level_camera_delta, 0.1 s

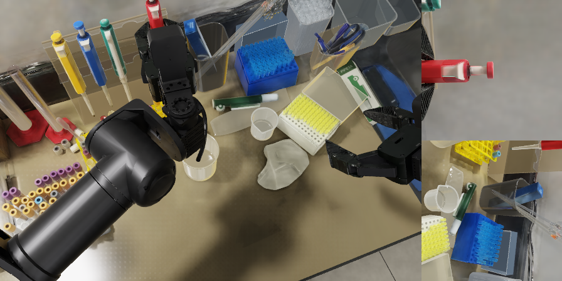R 232 623 329, -49 57 65, 80 1 60, 95. L -100 555 501, -25 19 95, 97 0 25, 26. Camera 832, 0 90 43, 100 0 0

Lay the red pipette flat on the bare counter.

L500501492498501497486
